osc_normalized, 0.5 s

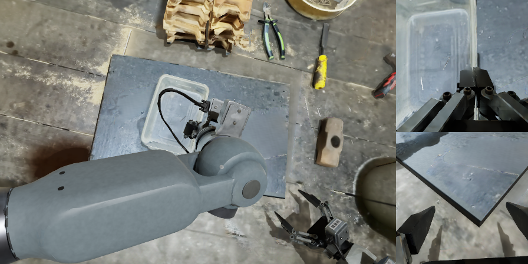R 308 -241 59, 54 65 -54, 75 -66 -5, 89. L 450 33 97, 43 16 -89, -4 -98 -19, 2. Camera 292 64 699, 22 -6 -97, 20 -97 10

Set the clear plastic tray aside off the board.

[0.000, 0.000, 0.000, 0.000, 0.000, 0.000, -0.76, 0.059, 0.349, -0.016, 0.012, 0.000, 0.022, 1.00]
